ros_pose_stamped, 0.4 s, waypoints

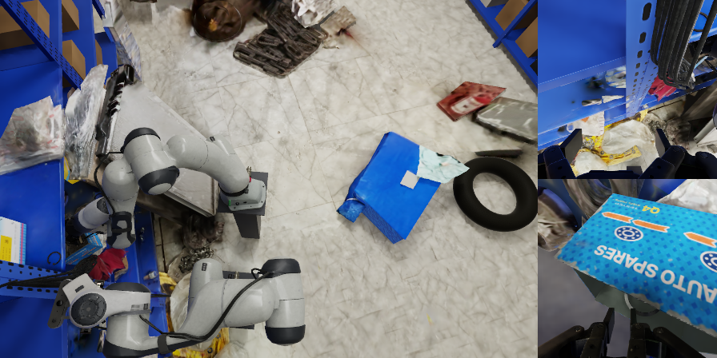R 659 60 176, 75 27 -60, -59 68 -44, 23. L 345 299 380, 45 -1 -89, 0 -100 2, 87. Camera -212 270 1443, 3 -39 -92, -100 -8 0
right_pose: {position: {x: 0.6594, y: 0.0597, z: 0.1763}, orientation: {x: -0.396, y: 0.802, z: -0.052, w: 0.444}}
right_gripper: {position: 0.0227}
left_pose: {position: {x: 0.3453, y: 0.2994, z: 0.3795}, orientation: {x: 0.973, y: 0.003, z: 0.230, w: 0.008}}
left_gripper: {position: 0.0875}

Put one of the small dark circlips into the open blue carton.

right_pose: {position: {x: 0.5217, y: 0.0160, z: 0.2563}, orientation: {x: -0.515, y: 0.740, z: -0.111, w: 0.418}}
right_gripper: {position: 0.0224}
